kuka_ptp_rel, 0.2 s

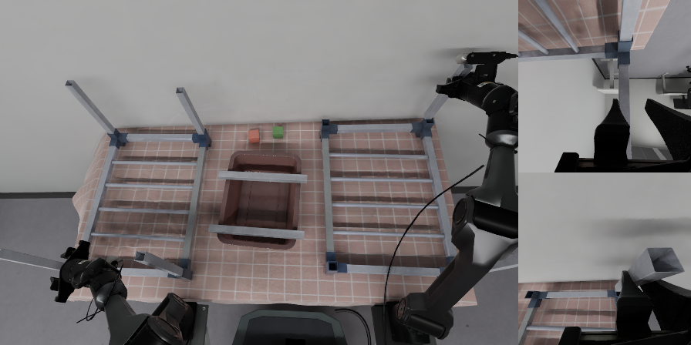R joints -22 119 -116 24 42 -30, 570 -461 261, 79 -3 -61, -3 -100 0, 20. L joints 56 63 -23 93 22 71, 111 583 171, 16 85 -51, -98 18 0, 49. Camera 5 -2 941, 42 9 -90, 0 -100 -9

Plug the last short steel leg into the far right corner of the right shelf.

R: PTP_REL {A1 0.46, A2 -2.40, A3 3.40, A4 -0.10, A5 -3.41, A6 -1.63}
R: GRIP(0.2)
L: GRIP(50.2)
